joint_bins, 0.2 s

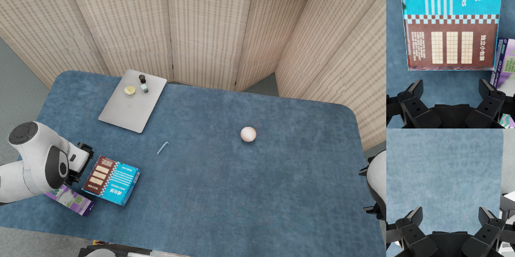R joints -10 -29 -20 -144 -11 116 23, 337 -461 300, 0 0 -100, -100 1 0, 85. L joints 9 -5 17 -165 0 161 80, 318 397 69, 1 -2 -100, -99 17 -2, 85. Camera 153 -42 897, 43 7 -90, 17 -99 0

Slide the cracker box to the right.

128 128 128 128 128 128 128 255 123 130 126 125 126 132 121 255
